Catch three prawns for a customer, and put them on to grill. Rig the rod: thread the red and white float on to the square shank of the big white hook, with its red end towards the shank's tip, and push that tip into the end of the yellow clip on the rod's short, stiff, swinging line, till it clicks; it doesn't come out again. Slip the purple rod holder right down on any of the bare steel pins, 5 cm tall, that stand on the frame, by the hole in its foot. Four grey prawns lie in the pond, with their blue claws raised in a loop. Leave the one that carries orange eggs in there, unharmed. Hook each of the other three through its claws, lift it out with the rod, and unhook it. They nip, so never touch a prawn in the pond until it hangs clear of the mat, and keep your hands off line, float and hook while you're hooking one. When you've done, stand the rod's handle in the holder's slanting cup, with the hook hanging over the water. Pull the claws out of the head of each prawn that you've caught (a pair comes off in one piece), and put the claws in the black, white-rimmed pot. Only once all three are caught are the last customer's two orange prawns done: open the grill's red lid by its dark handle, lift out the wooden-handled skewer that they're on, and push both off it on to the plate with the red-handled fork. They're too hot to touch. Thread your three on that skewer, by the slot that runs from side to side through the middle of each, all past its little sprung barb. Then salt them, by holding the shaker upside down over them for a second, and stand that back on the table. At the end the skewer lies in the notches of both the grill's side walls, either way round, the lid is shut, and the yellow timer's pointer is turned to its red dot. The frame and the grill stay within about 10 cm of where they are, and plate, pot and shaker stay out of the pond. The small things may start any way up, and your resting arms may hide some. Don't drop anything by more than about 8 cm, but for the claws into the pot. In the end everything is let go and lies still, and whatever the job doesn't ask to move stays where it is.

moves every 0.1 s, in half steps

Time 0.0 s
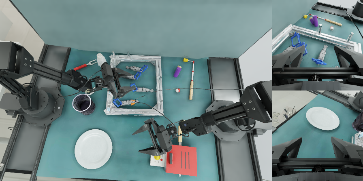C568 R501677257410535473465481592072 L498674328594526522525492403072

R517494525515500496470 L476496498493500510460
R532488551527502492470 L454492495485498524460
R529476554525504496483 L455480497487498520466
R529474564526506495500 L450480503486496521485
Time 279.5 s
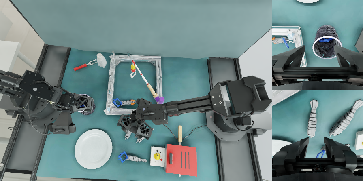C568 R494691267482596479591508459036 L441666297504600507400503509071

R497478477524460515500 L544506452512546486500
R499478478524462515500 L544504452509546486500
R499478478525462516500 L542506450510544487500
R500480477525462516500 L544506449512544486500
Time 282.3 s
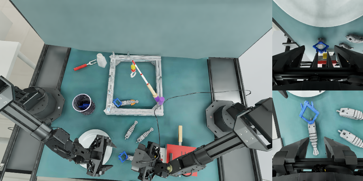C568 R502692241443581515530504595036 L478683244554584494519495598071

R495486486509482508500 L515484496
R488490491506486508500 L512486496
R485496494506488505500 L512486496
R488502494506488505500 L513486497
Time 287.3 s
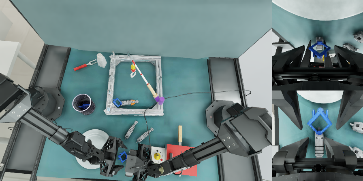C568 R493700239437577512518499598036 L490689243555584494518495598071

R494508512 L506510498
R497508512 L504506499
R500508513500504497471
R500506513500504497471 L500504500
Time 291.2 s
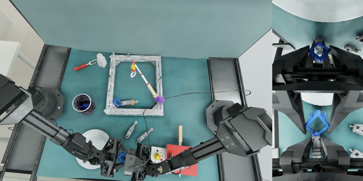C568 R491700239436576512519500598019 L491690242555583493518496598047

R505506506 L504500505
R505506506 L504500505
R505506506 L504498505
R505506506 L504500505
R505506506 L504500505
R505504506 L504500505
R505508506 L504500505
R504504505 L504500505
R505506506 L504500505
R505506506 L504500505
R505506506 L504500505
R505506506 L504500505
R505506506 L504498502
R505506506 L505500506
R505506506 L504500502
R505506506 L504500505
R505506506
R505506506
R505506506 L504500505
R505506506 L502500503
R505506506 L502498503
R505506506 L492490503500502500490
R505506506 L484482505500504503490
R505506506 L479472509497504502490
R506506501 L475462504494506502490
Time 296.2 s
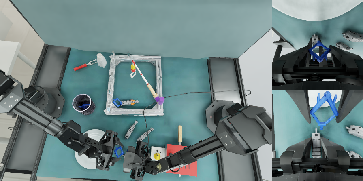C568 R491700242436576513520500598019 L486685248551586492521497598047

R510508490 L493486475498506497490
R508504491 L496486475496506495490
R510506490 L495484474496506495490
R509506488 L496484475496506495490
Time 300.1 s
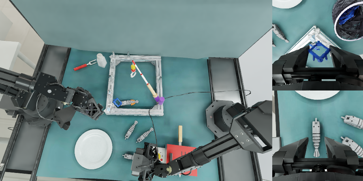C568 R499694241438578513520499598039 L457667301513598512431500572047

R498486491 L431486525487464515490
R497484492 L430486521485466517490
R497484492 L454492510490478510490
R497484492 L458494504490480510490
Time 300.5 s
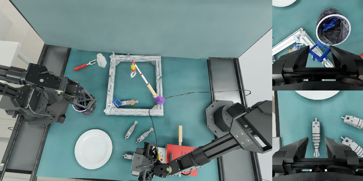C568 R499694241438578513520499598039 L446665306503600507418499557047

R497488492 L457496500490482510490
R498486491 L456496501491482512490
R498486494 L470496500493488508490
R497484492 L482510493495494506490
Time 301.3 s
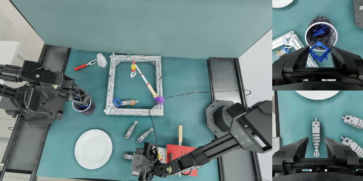C568 R499694241438577513520499598039 L438667308497600501412497547047

R497484490 L494522492
R498486491 L495522494498498504490
R497484492 L495518494
R497486490 L497512492
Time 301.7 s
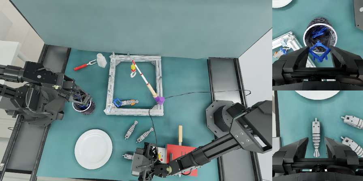C568 R499694241438577513520499598039 L437669308496600501411496545047

R497484492 L500510493
R497484490 L498508491
R497484492 L498508491
R497484492 L498508491
R497484492 L498508491
R497486492 L498508491
R497486492 L498508491
R497488492 L498508491
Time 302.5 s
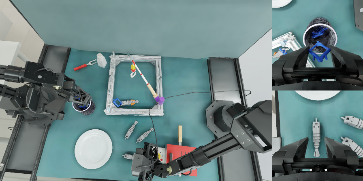C568 R499694240438577513520499598039 L437669308496600501411496545047

R498488494 L500504493
R498490494 L500504493
R498492494 L500506493
R498492494 L500504493
R499494496 L500504493
R498494497 L500504493
R496492495 L500504493
R499496496 L500504493
R496492495 L501504492
R496492495 L501504492
R498494497 L500504493
R496492495 L500504493
R498494494 L500504493
R499494496 L500504493
R498494497 L500504493
R498494497 L501504492
R498494497 L500504493
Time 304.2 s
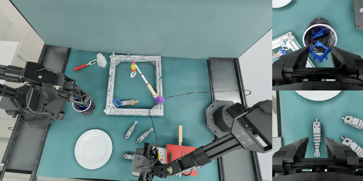C568 R499693240438577513520499598039 L437669308496600501411496545047

R498494497 L500504493498502501520
R498494494 L500504493498502501520
R496492495 L500504493500504500514
R499494496 L500504493
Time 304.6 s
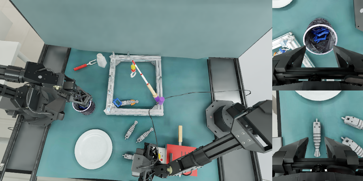C568 R499693240438577513520499598039 L437669308496600500411496545065

R498494497 L498504494
R496492495 L498504494
R498494497 L499502496
R498494497 L501502494
R498494497 L500502493
R496492495 L501502494
R498494497 L501502494
R498492497 L500502493
R498494497 L500502493
R496492495 L501502494
R498494497 L501500494
R496492495 L498502494
R498494497 L501502494
R498494497 L501502494
R498494497 L501502494
R498494497 L500502493
R498494497 L500502493
R498494497 L499502496
R498494497 L499502496
R498494497 L499502496
R498496497 L499502496
R498496497 L499502496
R498494497 L501500494
R498496497 L499502496
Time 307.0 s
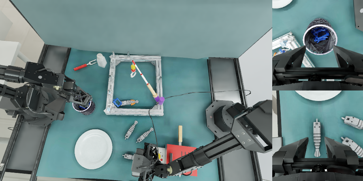C568 R499693240438577513520499598039 L437670308496600500411496545066

R524478499510504490529 L499472496
R548462501519510478529 L499442496
R562450498517514469516 L504446495
R564450494512514466500 L506468495
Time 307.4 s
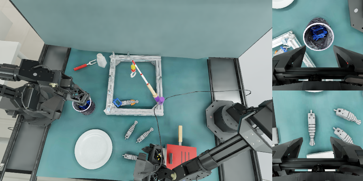C568 R508688241450583525522485596067 L436664308495600501411495545066

R558452496504512462500 L508486494
R554458499500512460500 L509492496
R548460496494510459500 L509492496
R546462498491508459500 L508492494
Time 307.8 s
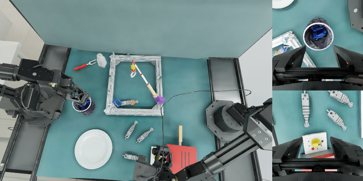C568 R520681241475593528521477595067 L436663308495600501411495545066

R538464501487506460500 L508492494
R535464503485506461500 L509492496
R532466503484504462500 L508492494
R532468503481504462500 L509492496
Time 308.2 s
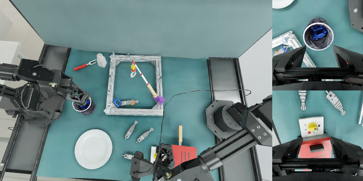C568 R528676241500598521516479596067 L436663308495600501411495545066

R530468500478500464500 L509492496
R527470499476500465500 L509492496
R513478500484502479500 L509492496
R511480501485500481500 L508492494
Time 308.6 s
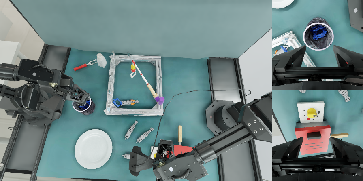C568 R534672241519598511512487598067 L436663308495600501411495545066

R513482497484498479500 L508492494
R513484497483498478500 L508492494
R510496500487500483500 L509492496
R507508500490502487500 L508492494
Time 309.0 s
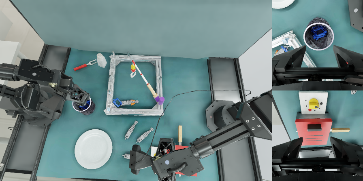C568 R537668241529596504509494599067 L436663308495600501411495545066

R507514500491502489500 L508492497
R511518501490502487500 L508492497
R512520503493500488500 L505494496
R508518504497502490500 L506496498
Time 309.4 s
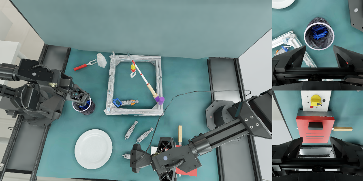C568 R539669241532595499508498600067 L436663308495600501411495545066

R504514502498502491500 L505496496
R501514502500502493500 L505496496
R500514503 L506494498
R500514503 L508494497
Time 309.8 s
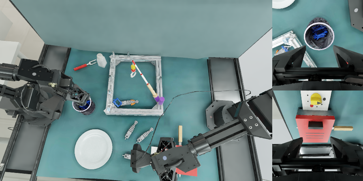C568 R539669241534594499508498600067 L436663308495600501411495545066

R500512503 L506496498
R497512502 L505496496
R498512504 L506496498
R498512504 L505496496
R497512502 L505496496
R497512502 L505496496
R497512502 L506496498
R497510502 L506496498
R498510504 L505496496
R500508503 L505496496
R498508501 L505494496
R498508501 L506496498
R498508501 L505496496
R498508501 L505496496
R500508500 L505496496
R498506501 L506496498
R498506501 L505496496
R498508501 L506496498
R498506501 L506496498
R502530499499504498500 L506496498
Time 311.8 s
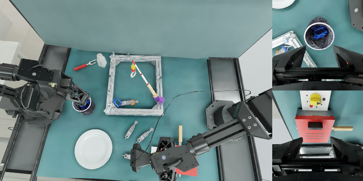C568 R539670241535594499508498600067 L436663308495600501411495545066

R503546498497506500500 L506496498
R505554496497508500500 L505494496
R506550498497508500500 L505496496
R504538499499508498500 L505496496
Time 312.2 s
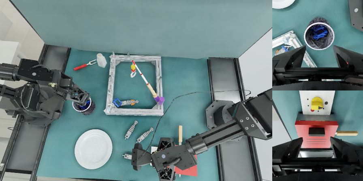C568 R540677240533594496511500599067 L436663308495600501411495545066

R506534501500506497500 L506496498
R506528501 L506496498
R508526501 L505496496
R508526501 L506496498
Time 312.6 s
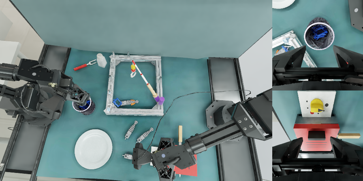C568 R540680240533594496512500599067 L436663308495600501411495545066

R510526500 L505496496
R509526498 L506496498
R507522500 L505496496
R506516498 L505496496
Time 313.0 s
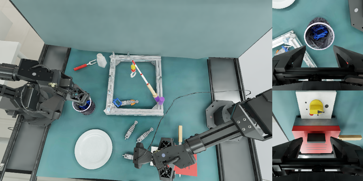C568 R541682240533594496512500599067 L436663308495600501411495545066

R506512498 L506496498
R506510501500502497465 L505496496
R504510499500502497465 L505496496
R504508499499502496479 L505496496
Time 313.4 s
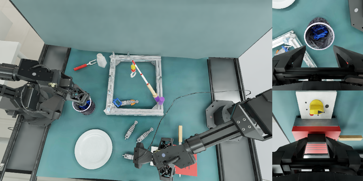C568 R541683240533594496513500599044 L436663308495600501411495545066

R504510499499500496490 L505496496
R504510499502500496490 L506496498
R504510499500500497490 L505498496
R504508499 L506496498
R504510499 L506496498
R504508499 L506496498
R504508499 L505496496
R504508499 L506496498
R503508500 L505496496
R504508499 L503498498
R504508499 L503498498
R504508499 L503496498
R504510499 L503498498
R503508500 L503498498
R504508499 L504496499
R504508499 L503496498
R510488497503502513490 L503498498
R518468497506502531490 L503498498
R522454496507500542490 L504496499
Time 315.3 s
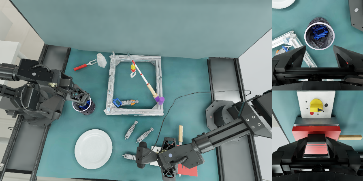C568 R542680240522597497514500599044 L437663308495600501411496545066

R528450494507498545490 L505496496
R531454494505498546490 L504498499
R534456494505498546490 L503498498
R535460493507498545490 L503498498
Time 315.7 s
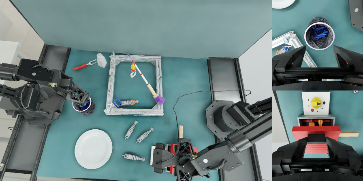C568 R546672240493600501514500599044 L437663308495600501411496545066

R536464495507498545490 L503498498
R539468495508498547490 L503498498
R541472494508498547490 L503498498
R542476496508496547490 L503498498
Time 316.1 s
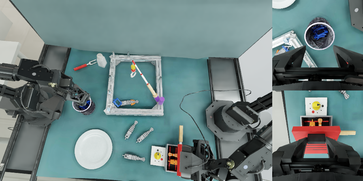C568 R552666239464593505515501599044 L437663308495600501411496545066

R544480494507496545490 L504496499
R546486495507496545504 L503498498
R549490495508498547500 L503496498
R555494493510498546500 L503496498
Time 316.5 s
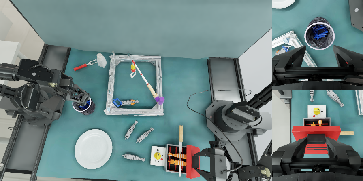C568 R559662238438578507514503599044 L437663308495600501411496545066

R559496495511498547500 L503496498
R564502494511498547500
R561506494511498544500 L503498498
R542508496510498530500
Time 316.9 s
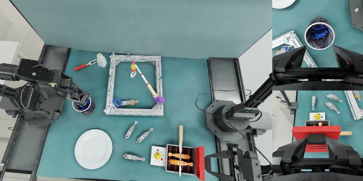C568 R569660236419558509513504599044 L437663308496600501411496545066

R533512497509498526500
R532516496509498526500
R533516497509498526500
R526514498507500520500
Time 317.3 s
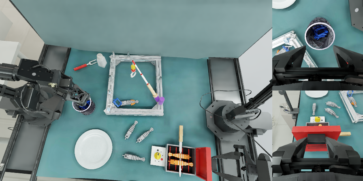C568 R574661236412546510513504599044 L437663307496600501411496546066

R522516499508498517500
R519516498508498514500
R517516499507500512500
R517516499507500512500
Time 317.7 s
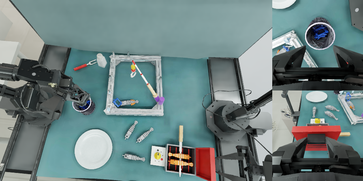C568 R577661235408538511513504599044 L437663307496600501411496546066

R517516499507498512500
R516516501507498512500
R511514501506498508500
R506512501505498504500
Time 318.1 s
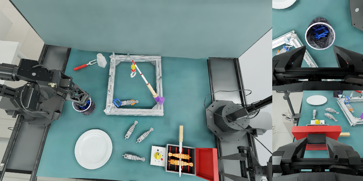C568 R579662235406533511513504599044 L437662307496600501411496546066

R503512500504498502525
R503510500504498502525
R501508502504500502516
R501506504
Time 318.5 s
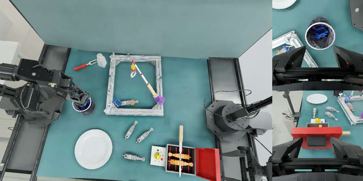C568 R579663235407534510512503599068 L437662307496600501411496546066

R500504503
R500504503505498504500
R498504501505498504500
R500504503505498504500
R500504503505498504500
R498504504504498505500
R498502504504500505500
hold
R498502501505498504500
R498502501505498504500
R525490496502498503500 L499504511499486498468
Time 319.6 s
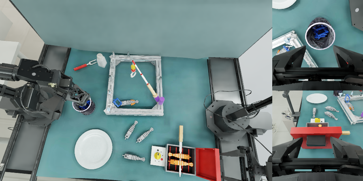C568 R579663235407534511513503599068 L437662307496600500411496545060

R552478493 L494506522496474498468
R560472487498496501500 L492508526496472498481
R527462479487494493472 L487514533495466496500
R494454472474492482472 L482518536495460496500
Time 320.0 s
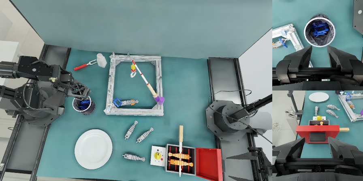C568 R587658233408538506510508599049 L436663312499600497404500529035

R467450467467488477484 L480520540494454495500
R452448464465488477500 L480520540495454496500
R442450464471484485500 L481518535495458496500
R434450463477482493500 L482518529495464496500
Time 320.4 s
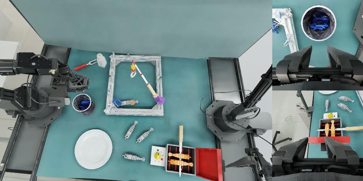C568 R579650227414551490504525597040 L434666318503600495400504504035

R432454464482480496500 L485516527495468496500
R427458467490478503500 L484516525496470498500
R423460471497476510500 L484516525494468499500
R419464474501474514500 L484516525494468499500
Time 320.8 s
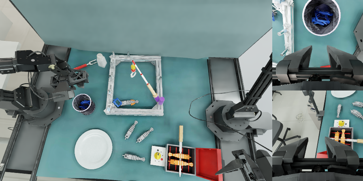C568 R567644223417550476490531595040 L432667323507600493401506486035

R445476481501482512500 L487512515496478498500
R443482488508480514500 L486516518496474498500
R434486490516474518500 L484518522495468496500
R436490499517480515500 L484514522496470498500
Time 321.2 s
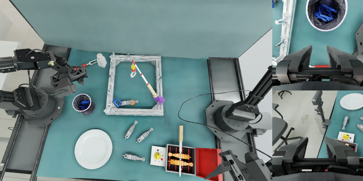C568 R557640221417545466476526594040 L430669326510599493405508470035

R438498507521480517500 L482516526493466498500
R436502509527474519500 L485518529492462496500
R432508519531472521500 L482522536492454496500
R435514527533474520500 L481522537492452496500
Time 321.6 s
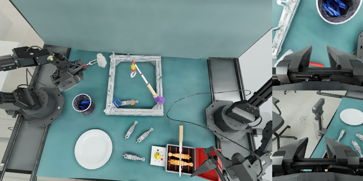C568 R546639224418541460460508591040 L429671332515599492415509449035

R444522533535472516500 L480524536492454496500
R451528535537472515500 L481524535492454496500
R459532542534472512500 L481524535492454496500
R466540544536472510500 L483522533492452496500
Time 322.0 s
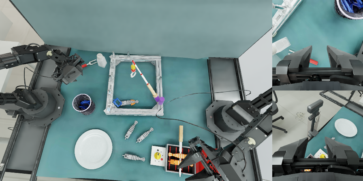C568 R538643231421541455445483581040 L426673338521598494432510427035

R473546551535472506500 L481524535492452496500
R482554552535470503500 L483524533491454494500
R491562557534468499500 L482524536492454496500
R496568561535468496500 L481524535492452496500
